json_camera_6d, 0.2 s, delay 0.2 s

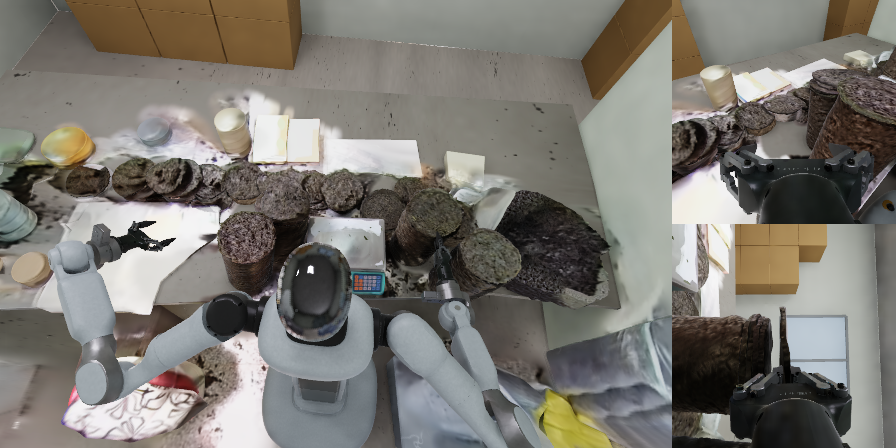R 360 39 1274, -5 -88 47, 2 -47 -88, 10. L -585 19 1232, 48 -27 84, 80 54 -28, 102. Camera 1540, 2 -46 -89
{"right": {"position": [0.360, 0.039, 1.274], "rotation": [-0.998, 0.033, -0.046, 0.025, -0.471, -0.882], "gripper": 0.010}, "left": {"position": [-0.585, 0.019, 1.232], "rotation": [0.374, -0.797, -0.475, 0.796, 0.539, -0.277], "gripper": 0.102}}

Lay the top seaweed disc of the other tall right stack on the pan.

{"right": {"position": [0.358, 0.031, 1.256], "rotation": [-0.998, 0.035, -0.047, 0.026, -0.465, -0.885], "gripper": 0.008}, "left": {"position": [-0.585, 0.019, 1.232], "rotation": [0.374, -0.797, -0.475, 0.796, 0.539, -0.277], "gripper": 0.102}}
